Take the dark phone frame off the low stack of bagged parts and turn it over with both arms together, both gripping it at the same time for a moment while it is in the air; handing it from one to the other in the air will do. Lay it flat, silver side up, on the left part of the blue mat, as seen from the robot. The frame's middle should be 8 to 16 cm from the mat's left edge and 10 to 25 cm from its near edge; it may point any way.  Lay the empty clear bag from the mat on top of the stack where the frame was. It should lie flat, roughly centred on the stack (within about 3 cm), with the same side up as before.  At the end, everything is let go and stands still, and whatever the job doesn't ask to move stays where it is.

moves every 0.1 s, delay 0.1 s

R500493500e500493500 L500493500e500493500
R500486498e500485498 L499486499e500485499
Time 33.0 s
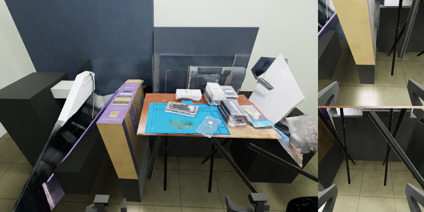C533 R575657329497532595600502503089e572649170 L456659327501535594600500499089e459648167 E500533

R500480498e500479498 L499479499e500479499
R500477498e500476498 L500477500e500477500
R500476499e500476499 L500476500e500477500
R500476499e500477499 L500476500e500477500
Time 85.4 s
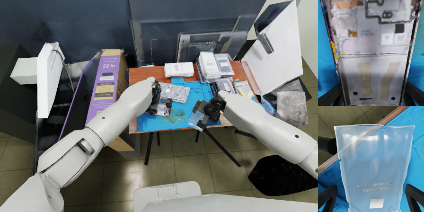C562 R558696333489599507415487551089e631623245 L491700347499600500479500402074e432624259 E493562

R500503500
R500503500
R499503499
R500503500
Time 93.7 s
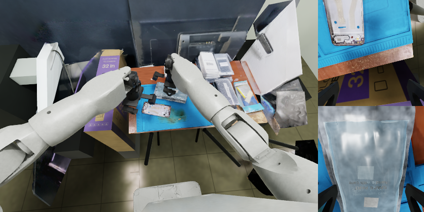C562 R517690373500600500527500596089e565626277 L470672337499600499479499402089e399604257 E493562

R498461500
R503455502
R505460504
R504464507e505493507
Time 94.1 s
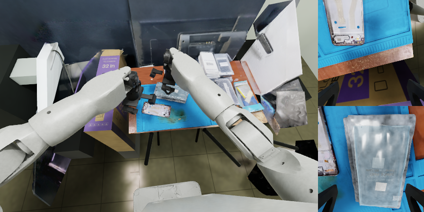C562 R515678370499600498526502597089e569626278 L470672337499600499479499402089e399604257 E493562

R502480504e498497503
R499491501
R497499498
R498500497
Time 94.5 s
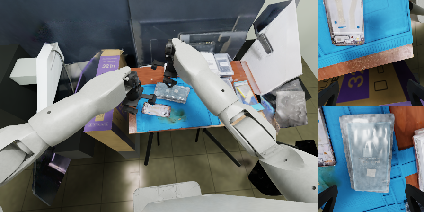C562 R516670374499600501527499596089e570624280 L470672337499600499479499402089e399604257 E493562

R499500498
R499500498
hold
hold
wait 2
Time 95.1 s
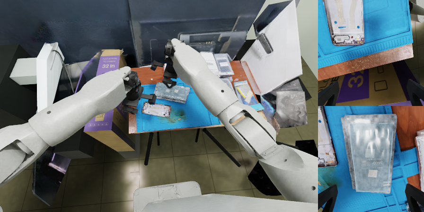C562 R516670373499600501526500596089e570624280 L470672337499600499479499402089e399604257 E493562

hold
hold
hold
hold
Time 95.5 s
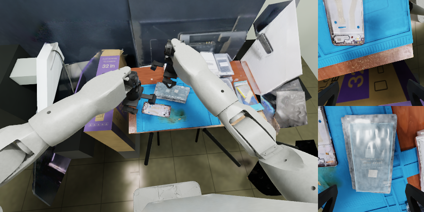C562 R516670373499600501526500596089e570624280 L470672337499600499479499402089e399604257 E493562

hold
hold
hold
hold
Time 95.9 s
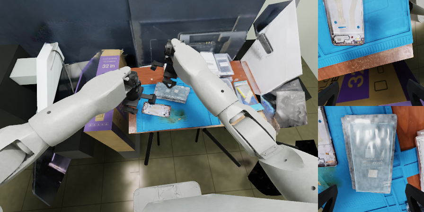C562 R516670373499600501526500596089e570624280 L470672337499600499479499402089e399604257 E493562

hold
hold
hold
hold
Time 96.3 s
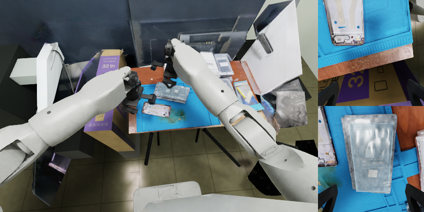C562 R516670373499600501526500596089e570624280 L470672337499600499479499402089e399604257 E493562

done
